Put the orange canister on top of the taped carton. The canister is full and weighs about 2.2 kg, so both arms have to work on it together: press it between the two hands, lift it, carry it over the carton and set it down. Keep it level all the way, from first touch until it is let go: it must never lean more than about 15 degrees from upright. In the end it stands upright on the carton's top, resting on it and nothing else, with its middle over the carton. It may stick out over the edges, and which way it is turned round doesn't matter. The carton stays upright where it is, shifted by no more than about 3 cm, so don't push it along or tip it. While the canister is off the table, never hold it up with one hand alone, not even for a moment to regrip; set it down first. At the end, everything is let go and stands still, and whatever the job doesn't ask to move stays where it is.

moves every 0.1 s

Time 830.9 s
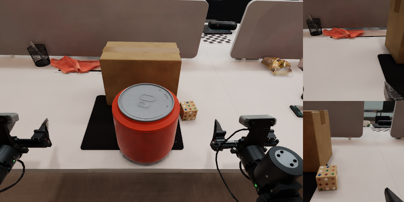C542 R561595339493504600600502507088 L414597339498508600600500502087

R499497502500497500500 L502497503500504500500
R498493504500494500500 L505493506500507500500
R494489505501490500500 L513489508502513499500
R491485505503487500500 L518484508504517499500
R487487504503484500500 L523486508504520500500
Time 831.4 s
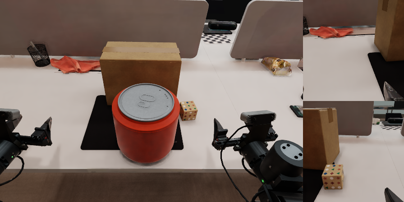C542 R560595341484507598599503516088 L416597341509511599600498491087

R485488503504483500500 L526487507504522500500
R483489502504482500500 L527488506505523500500
R484490501504482500500 L527489505505523500500
R484492500503482500500 L527490504505523500500
R484493500504482499500 L527491504505523500500
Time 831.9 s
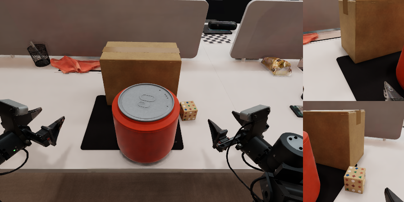C542 R554594342458505591591504541088 L427596345541509591591496459087

R484494500504482499500 L526492503505523500500
R485495499504482499500 L526493502506523500500
R485496499504482499500 L526495502505523500500
R485498499504483499500 L526496501505523500500
R485499499504483499500 L526497501505523499500
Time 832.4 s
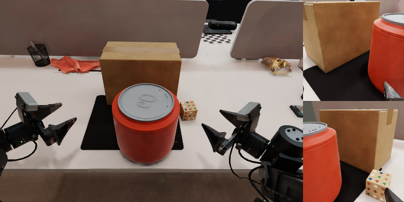C542 R546595342433504574574505567088 L440596347572505569569495428087

R486500500504483499500 L526499500504523499500
R486501500504483499500 L525499499504522499500
R486501499504482500500 L525501499503522499500
R485502499503482500500 L525502499503522499500
R486501499503484500500 L523502498502521499500
